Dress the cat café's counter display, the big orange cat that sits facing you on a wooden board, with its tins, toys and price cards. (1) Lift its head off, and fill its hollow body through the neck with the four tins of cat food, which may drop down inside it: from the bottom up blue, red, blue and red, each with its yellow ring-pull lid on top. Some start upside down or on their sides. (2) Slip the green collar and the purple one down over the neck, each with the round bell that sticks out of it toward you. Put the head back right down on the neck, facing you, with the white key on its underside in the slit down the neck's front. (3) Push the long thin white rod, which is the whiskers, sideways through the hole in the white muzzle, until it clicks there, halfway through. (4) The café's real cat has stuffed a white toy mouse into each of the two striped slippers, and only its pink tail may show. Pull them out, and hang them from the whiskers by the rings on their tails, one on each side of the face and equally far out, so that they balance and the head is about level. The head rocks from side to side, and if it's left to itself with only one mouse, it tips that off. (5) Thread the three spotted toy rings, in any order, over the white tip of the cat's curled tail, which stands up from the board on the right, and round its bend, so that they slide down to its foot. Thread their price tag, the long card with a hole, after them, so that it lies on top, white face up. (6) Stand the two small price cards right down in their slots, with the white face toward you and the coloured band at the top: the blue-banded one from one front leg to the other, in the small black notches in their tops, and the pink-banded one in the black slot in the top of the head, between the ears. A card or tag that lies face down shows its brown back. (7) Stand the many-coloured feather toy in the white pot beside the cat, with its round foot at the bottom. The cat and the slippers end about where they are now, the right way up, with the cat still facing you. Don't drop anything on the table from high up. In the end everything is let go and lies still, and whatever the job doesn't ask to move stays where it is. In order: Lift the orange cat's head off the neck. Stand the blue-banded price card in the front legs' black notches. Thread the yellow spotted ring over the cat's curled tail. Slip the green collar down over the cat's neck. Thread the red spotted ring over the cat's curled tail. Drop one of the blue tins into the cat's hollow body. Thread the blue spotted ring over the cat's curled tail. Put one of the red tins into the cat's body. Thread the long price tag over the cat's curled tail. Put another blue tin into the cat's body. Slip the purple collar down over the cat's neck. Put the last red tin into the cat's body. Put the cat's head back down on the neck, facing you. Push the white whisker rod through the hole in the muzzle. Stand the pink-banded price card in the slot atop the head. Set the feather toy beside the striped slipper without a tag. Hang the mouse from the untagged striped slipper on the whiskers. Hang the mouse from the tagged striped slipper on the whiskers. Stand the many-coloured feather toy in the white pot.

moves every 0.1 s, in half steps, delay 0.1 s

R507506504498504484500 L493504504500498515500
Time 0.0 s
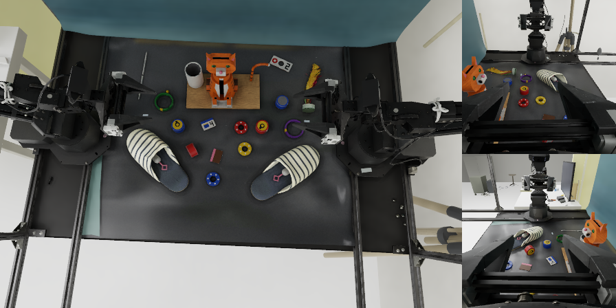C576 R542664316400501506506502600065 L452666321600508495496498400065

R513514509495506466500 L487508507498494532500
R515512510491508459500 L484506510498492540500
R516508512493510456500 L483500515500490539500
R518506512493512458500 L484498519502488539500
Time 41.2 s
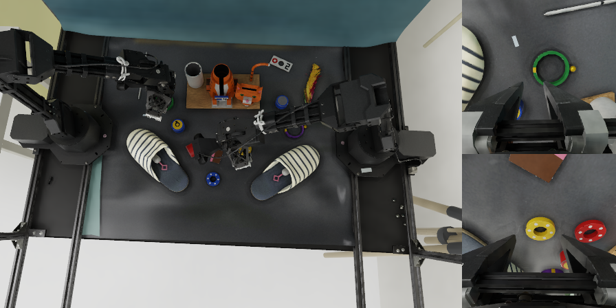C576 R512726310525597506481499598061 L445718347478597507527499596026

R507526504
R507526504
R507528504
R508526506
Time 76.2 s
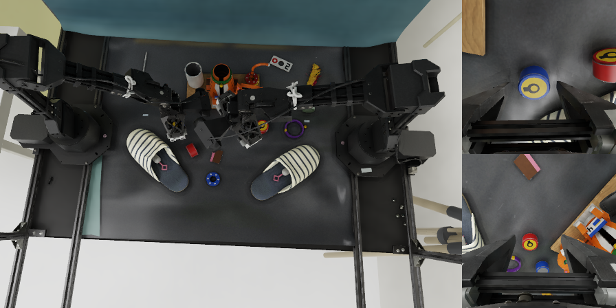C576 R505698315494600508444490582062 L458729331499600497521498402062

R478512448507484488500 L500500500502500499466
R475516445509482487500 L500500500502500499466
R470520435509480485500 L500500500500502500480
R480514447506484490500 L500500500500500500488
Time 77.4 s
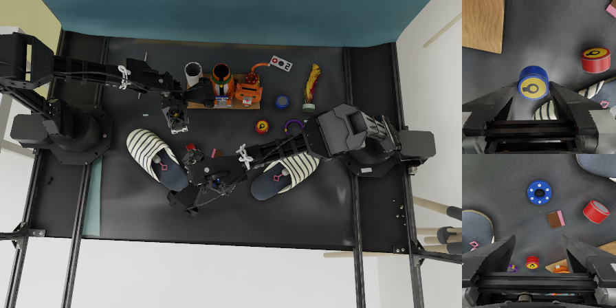C576 R489708285512597521420497559062 L463714335499600498521498402041

R489526489503492495500 L536448534499496498490
R491538521 L541444539
R489548538 L552434546
R493538537 L536452536
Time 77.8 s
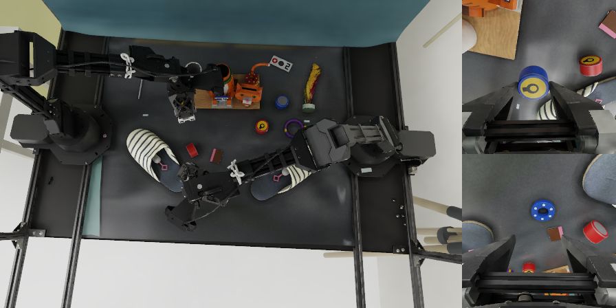C576 R487714283513597522417498556062 L469705340498600498522498402041

R498520525 L538452535502498499490
R502506516 L545446538
R505502511 L552438546
R503502512 L536454536
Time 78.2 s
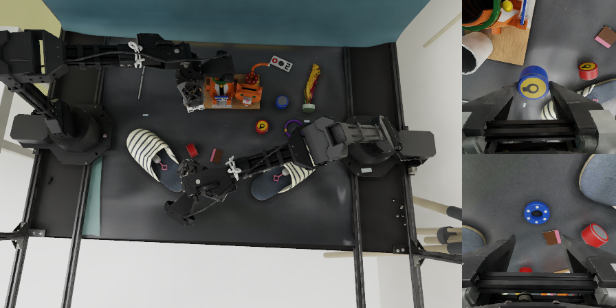C576 R487717285513597522417498556062 L477697345497600498522498402041

R503500510 L537454538
R502498508 L545446544
R502500508 L553438552501496498490
R500496506 L540450543
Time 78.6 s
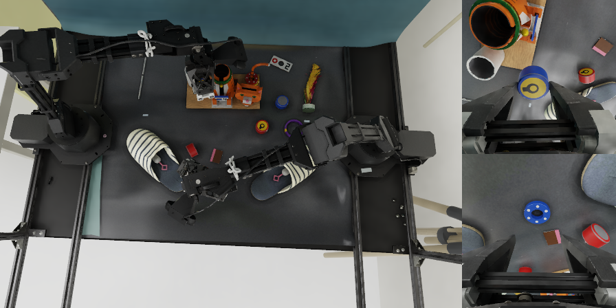C576 R487717286514596523417499556062 L483691350497600498522499402041

R499496502 L543454546
R500494500 L546456550
R499496498 L544458550
R499496498 L537460546
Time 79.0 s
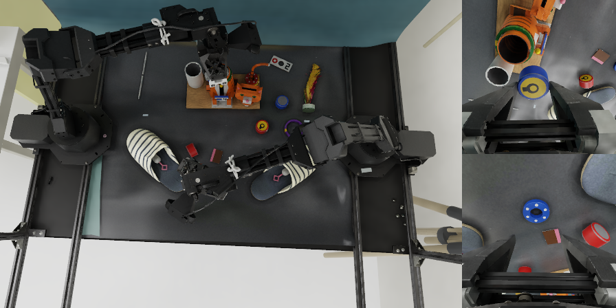C576 R487717287514596523417499556062 L491685357496600498523499403041

R499496498 L528464536
R499494498 L517482524
R499496498 L507498519
L505504517
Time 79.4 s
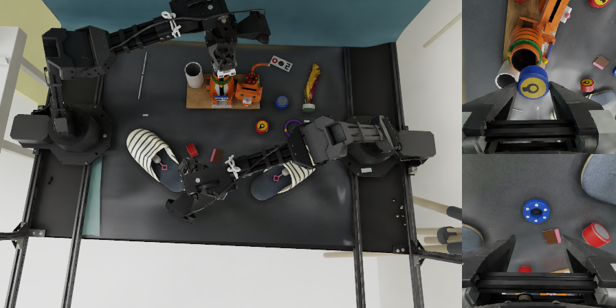C576 R487717287514596523417499556062 L494685360496600498523499403041

R499496498 L500506516
L500506515
L498508515
L500510515
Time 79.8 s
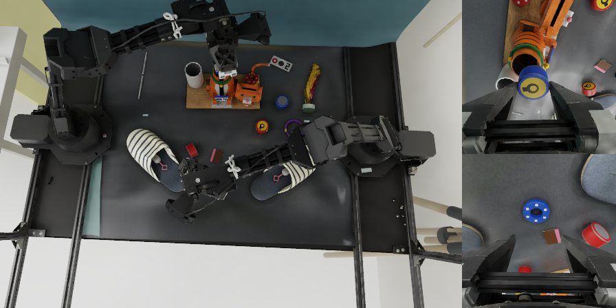C576 R487717287514596523417499556062 L495688361497600498523499403041

L498506515
L499500513
L497494511
L497492511
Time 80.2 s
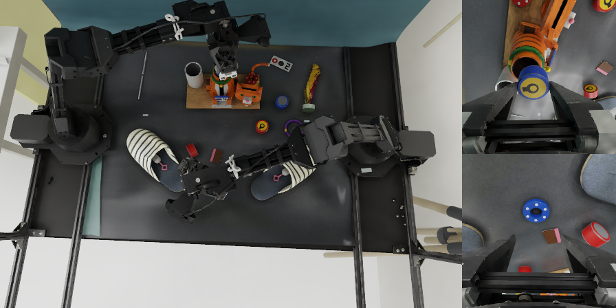C576 R487717287514596523417499556062 L495689361497600498523499403041

L497492511
L496492509
L499490504
L501492502
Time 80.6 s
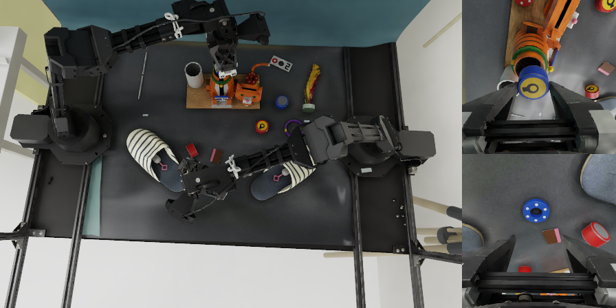C576 R487717287514596523417499556062 L495689362497600498523499403041

L500492500
L500492500
L500492500
L500492500
L499494498
hold
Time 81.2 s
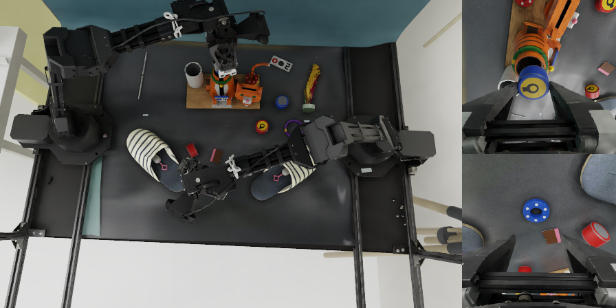C576 R487717287514596523417499556062 L495688362498600498523499403041

hold
hold
hold
R500522492 L499516504500498500490
R502542483500498500500 L498530509
